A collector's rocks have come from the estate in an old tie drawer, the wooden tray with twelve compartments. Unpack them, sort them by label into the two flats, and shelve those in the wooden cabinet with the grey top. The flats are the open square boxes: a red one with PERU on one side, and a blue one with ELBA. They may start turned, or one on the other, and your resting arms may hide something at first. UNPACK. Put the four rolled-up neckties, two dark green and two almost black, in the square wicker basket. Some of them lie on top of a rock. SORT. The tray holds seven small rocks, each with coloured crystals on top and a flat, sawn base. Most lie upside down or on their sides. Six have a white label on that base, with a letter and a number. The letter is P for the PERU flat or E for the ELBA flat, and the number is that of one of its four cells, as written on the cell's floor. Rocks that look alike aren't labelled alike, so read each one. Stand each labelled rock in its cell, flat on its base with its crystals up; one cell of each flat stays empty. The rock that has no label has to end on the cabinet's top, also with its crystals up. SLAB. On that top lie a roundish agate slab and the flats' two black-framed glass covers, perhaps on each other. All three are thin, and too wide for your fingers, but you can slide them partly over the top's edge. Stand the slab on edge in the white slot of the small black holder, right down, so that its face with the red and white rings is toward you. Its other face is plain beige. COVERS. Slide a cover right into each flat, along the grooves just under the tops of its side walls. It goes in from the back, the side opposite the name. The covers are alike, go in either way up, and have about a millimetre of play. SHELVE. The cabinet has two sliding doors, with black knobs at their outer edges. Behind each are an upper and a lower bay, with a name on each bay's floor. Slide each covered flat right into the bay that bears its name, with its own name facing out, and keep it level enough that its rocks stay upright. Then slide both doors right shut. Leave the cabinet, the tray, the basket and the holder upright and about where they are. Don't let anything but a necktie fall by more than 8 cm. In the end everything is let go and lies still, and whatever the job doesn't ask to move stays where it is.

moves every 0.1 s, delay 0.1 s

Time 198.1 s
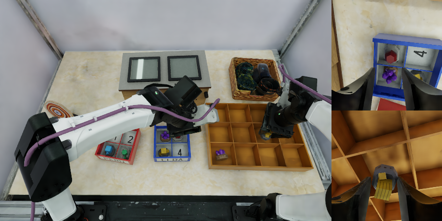C559 R591661321502595530595507469037 L511654325546588515508513401040

R502482506505500499490
R502484506505500499490
R501489503503500499490
R500496500
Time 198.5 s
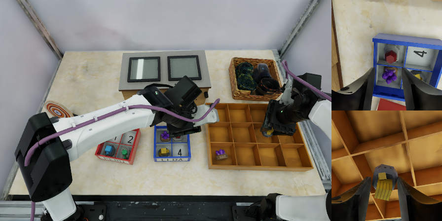C559 R591656323504594534595508469037 L511654325546588515508513401040

hold
R500503499
R500503500
R500502500
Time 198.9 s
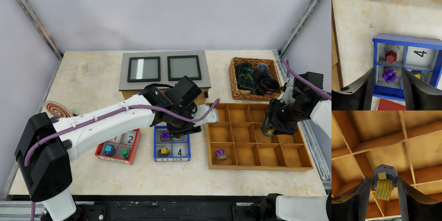C559 R591656322503594534595508469037 L511654325546588515508513401040

R500502500
R500502500
R500502500
R500502500
R500502500
R500502500
R494500500499498500490 L496500499502502502500
R487498499499496500490 L492500497503503505500
R473493499499491500490 L485499494507506510509
R461489498499486501490 L477499491511508515509
R468488498499489501490 L477498491509508514507
